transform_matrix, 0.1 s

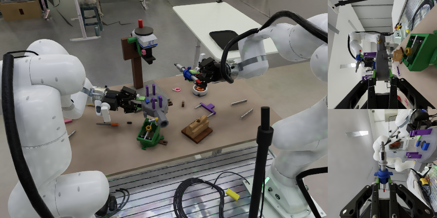R 301 -82 332, -26 94 21, -6 20 -98, 29. L 388 97 170, -48 -88 -1, 0 1 -100, 41. Camera -397 231 834, 72 -21 -66, -28 -96 0
right matrix: 0.963 -0.064 -0.260 0.301 0.268 0.199 0.943 -0.082 -0.008 -0.978 0.209 0.332; gripper: 0.029
left matrix: -0.879 -0.005 -0.476 0.388 0.476 0.009 -0.879 0.097 0.009 -1.000 -0.006 0.170; gripper: 0.041

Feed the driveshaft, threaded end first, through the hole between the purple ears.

right matrix: 0.952 -0.216 -0.218 0.303 0.254 0.154 0.955 -0.070 -0.173 -0.964 0.202 0.341; gripper: 0.000
left matrix: -0.879 -0.005 -0.476 0.388 0.476 0.009 -0.879 0.097 0.008 -1.000 -0.006 0.169; gripper: 0.001
